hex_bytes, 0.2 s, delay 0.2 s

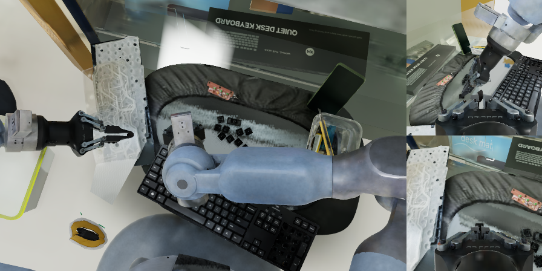R -51 1058 229, -9 86 50, 99 1 15, 4. L -162 948 177, 88 47 7, 8 -1 -100, 9. Camera 1095, 0 98 18, 100 0 0

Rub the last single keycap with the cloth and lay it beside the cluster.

73D9C36B19908198BFFFF8C4871A607F8809804FFF
